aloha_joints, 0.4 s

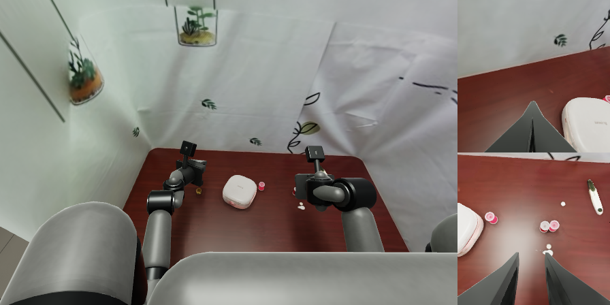R joints 29 14 -4 -149 19 77 19, 434 -171 171, 64 -1 -77, 0 -100 0, 27. L joints 25 9 6 -120 -4 26 -38, 545 149 137, 79 -48 -37, -47 -87 12, 0. Torso joints 699. Base. Camera 64 58 697, 69 0 -72, 0 -100 0
[0.430, 0.154, 0.099, -2.095, -0.066, 0.457, -0.659, 0.00, 0.511, 0.237, -0.066, -2.606, 0.323, 1.335, 0.335, 0.30, 0.699, 0.000, 0.000, 0.000]

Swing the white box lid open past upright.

[0.401, 0.128, 0.155, -1.926, -0.191, 0.176, -0.982, 0.00, 0.511, 0.237, -0.066, -2.606, 0.323, 1.335, 0.335, 0.30, 0.699, 0.000, 0.000, 0.000]
